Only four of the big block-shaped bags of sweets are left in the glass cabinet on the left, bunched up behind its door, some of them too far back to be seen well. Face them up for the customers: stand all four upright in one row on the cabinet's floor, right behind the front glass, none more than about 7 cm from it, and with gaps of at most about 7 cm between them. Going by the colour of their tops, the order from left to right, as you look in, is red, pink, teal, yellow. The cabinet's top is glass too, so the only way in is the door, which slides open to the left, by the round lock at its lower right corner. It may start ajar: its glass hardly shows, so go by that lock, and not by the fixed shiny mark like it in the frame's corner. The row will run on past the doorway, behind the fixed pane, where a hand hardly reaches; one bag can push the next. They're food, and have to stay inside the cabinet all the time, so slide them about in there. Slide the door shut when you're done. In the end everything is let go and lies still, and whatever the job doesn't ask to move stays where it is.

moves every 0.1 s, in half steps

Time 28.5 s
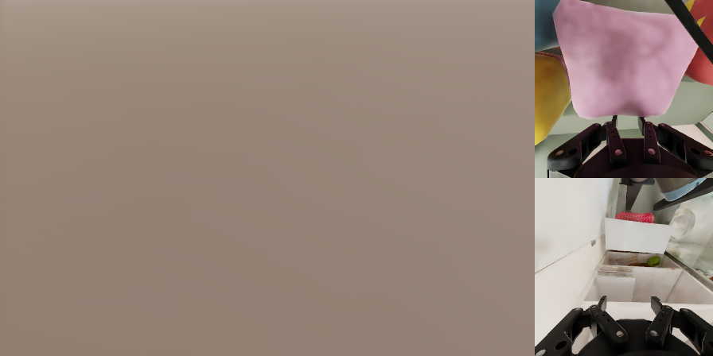C533 R373611378545586476546501589088 L582666522554584493536484592045

L460498532499502498500
L464498530
L462498531
L462498531
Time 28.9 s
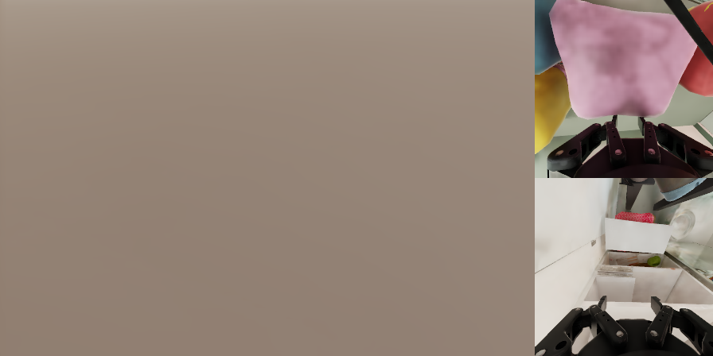C533 R373611378545586476546501589088 L577666525554584493537484592045

L461500533499500498500
L461500533
L464500530
L462500531499500498500
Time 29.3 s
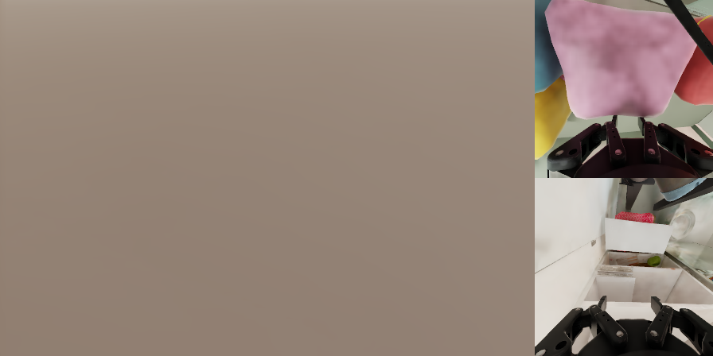C533 R373611378545586476546501589088 L573666529555583492537484592045

L462498531
L460498532499502498500
L462498531
L473476523499502498488
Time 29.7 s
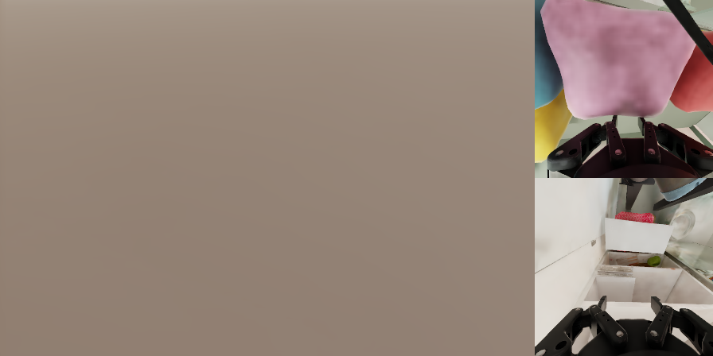C533 R373611378545586476546501589088 L568666532555583492537484591045

L484454517499500498488
L492430511499500498479
L496414506500500496479
L488406511496502488487
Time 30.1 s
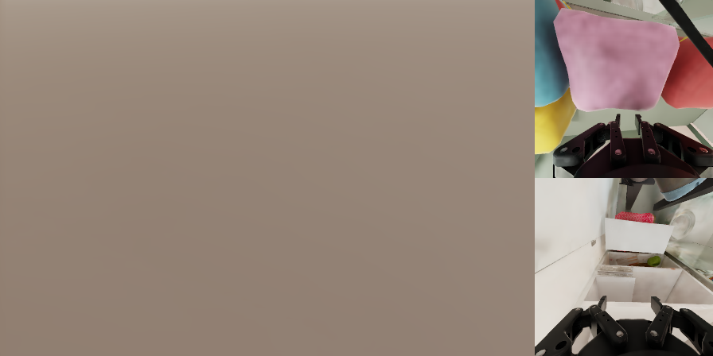C533 R373611378545586476546501589088 L567659533556582491538484591030

L475406517494502483489
L464414523491504478500
L455424527490504476500
L464444523492504479500
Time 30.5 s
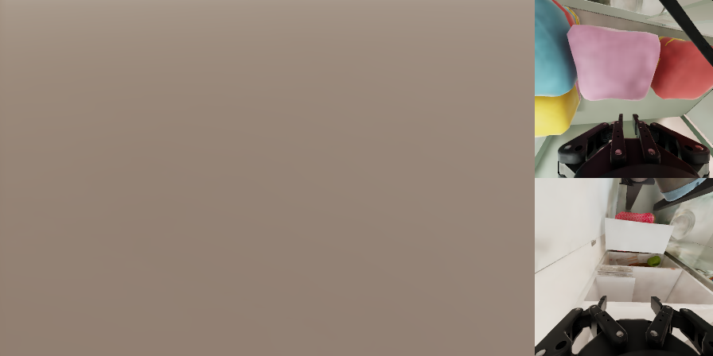C533 R373611378545586476546501589088 L564649535562578488538484591023

L475462517495502487500
L486478512498502492500
L492486506
L496492505
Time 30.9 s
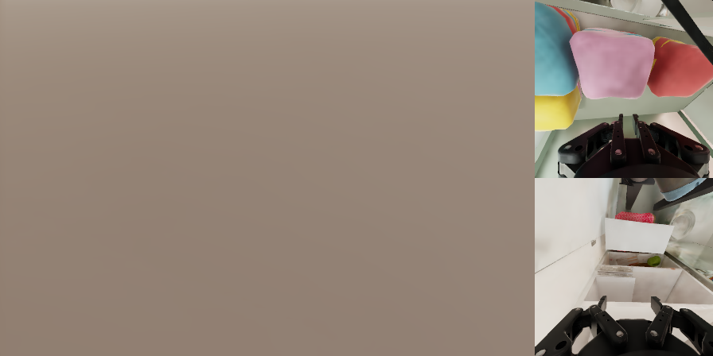C533 R373611378545586476546501589088 L561646537565575486538484591022

L497494504
L497496504
hold
hold
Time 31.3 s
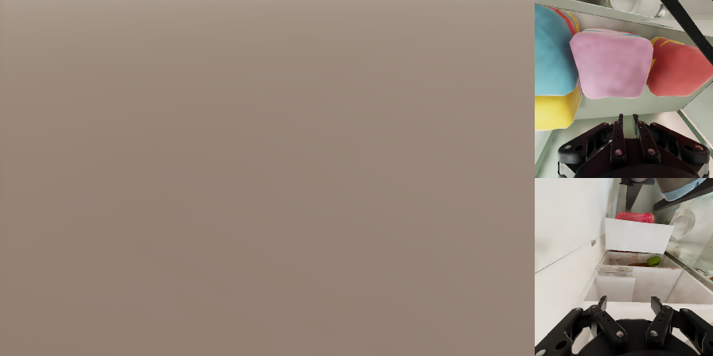C533 R373611378545586476546501589088 L561646537565574486538484591022

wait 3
L499502494
L490502480503510501500
L477506460506522499500
L462508434513538498500
L444510412519554497500
